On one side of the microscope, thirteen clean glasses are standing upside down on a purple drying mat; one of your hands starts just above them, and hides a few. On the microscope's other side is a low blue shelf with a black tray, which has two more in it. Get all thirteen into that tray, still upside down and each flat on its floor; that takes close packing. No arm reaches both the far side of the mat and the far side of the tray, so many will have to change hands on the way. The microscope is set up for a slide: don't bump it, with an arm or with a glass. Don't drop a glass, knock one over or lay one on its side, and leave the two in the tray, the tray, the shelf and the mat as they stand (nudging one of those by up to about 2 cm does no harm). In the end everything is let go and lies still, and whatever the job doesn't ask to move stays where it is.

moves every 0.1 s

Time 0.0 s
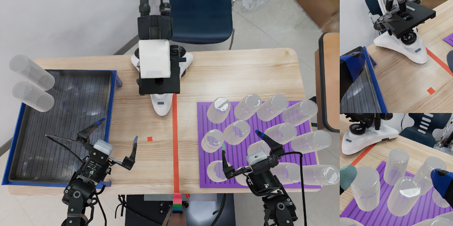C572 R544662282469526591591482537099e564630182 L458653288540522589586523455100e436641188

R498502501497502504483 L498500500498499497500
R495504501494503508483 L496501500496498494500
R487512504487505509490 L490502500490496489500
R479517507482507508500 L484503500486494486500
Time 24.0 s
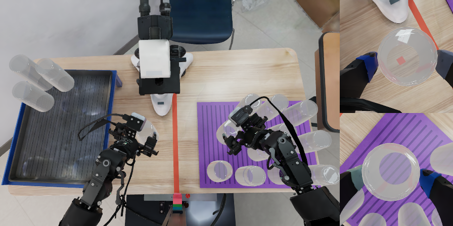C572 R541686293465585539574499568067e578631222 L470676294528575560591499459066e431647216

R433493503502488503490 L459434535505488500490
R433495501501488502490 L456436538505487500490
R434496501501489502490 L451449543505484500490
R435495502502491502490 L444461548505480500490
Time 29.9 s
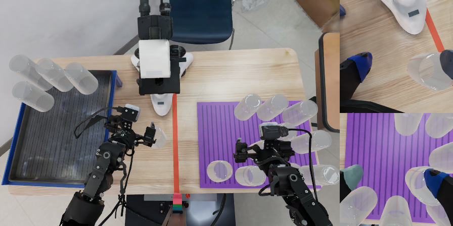C572 R561675281500580560600500501082e582622201 L469678299523572565594501466083e433648217

R552504485502517499500 L535511473500512499500
R535507487501512500500 L523507482500508499500e506503488
R522507489500509500500 L516506487500506499500
R509504494499504501500 L508504494
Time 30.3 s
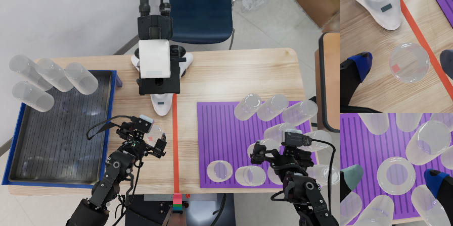C572 R573676278509578561599500485082e581620194 L478681293531571563590501456083e435649214

R504503496 L503503497
R502503497 L502502498
R501503497 L501502498
R501503497 L501502498
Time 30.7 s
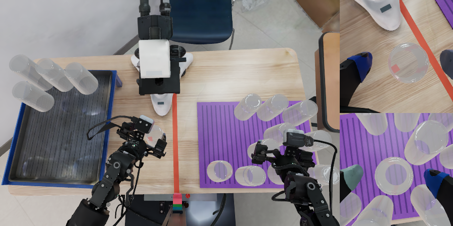C572 R574676278510578561599500485082e581620194 L478681293531571563590501456083e435649213

R501503497 L501502498
R500502498 L501502498
L501502498
hold
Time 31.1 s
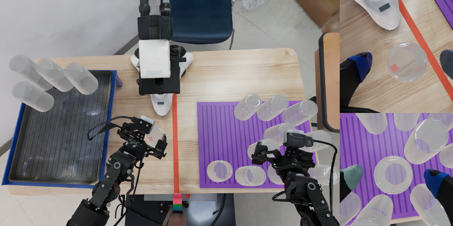C572 R574676278510579561599500485082e581620193 L478681293531571563589500455083e435649213

hold
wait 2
R500507499 L500506498
R500513499 L501513496
R500521499 L500523496
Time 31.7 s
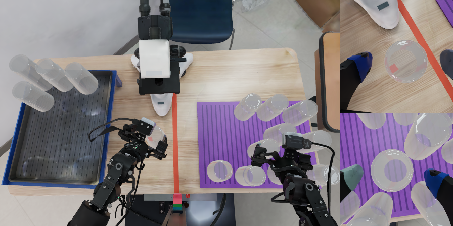C572 R574680276509580559599501484082e580621193 L479684292531571564589501455083e435649212

R500524501 L500528497
R500519501 L499524498
R500512501 L500516498
R501504504 L499507500
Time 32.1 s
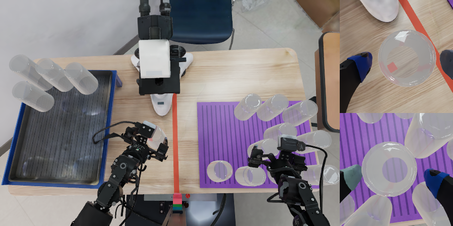C572 R574687276509580559599501484082e579624194 L479691291531571563589500455083e437649211

R500501503 L500503500
R500498503
R500498503
R500498503
R500498503
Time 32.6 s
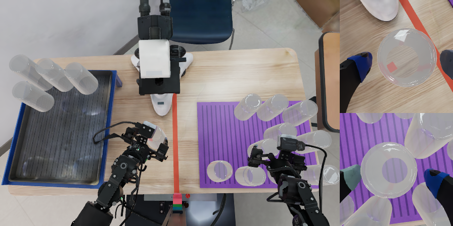C572 R574687276509580559599501484082e579624195 L479692291531571563589500455083e437649211

hold
hold
hold
hold
R500500500501500500463 L500500500500500500467
